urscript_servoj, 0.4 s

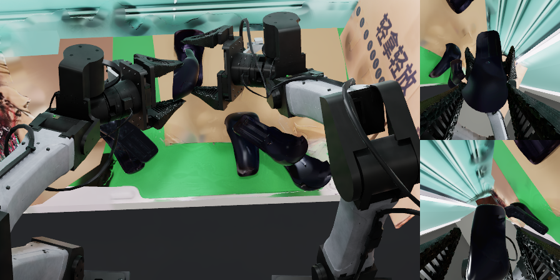R joints 17 100 53 21 -54 98, 374 26 161, 28 93 -26, -53 -8 -84, 92. L joints -13 66 35 8 38 -100, 307 48 196, 55 -77 -32, 51 1 86, 68. Camera -237 -23 931, 51 1 -86, 3 -100 0
servoj([0.2901, 1.7414, 0.9229, 0.3691, -0.9484, 1.7070]) # right
rq_move(7) # right
servoj([-0.2319, 1.1479, 0.6040, 0.1320, 0.6586, -1.7407]) # left
rq_move(70) # left

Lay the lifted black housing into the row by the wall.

servoj([0.2132, 1.6687, 0.8890, 0.2703, -1.0126, 1.5897]) # right
rq_move(4) # right
servoj([-0.1767, 1.0867, 0.6144, 0.0374, 0.6766, -1.6672]) # left
rq_move(120) # left
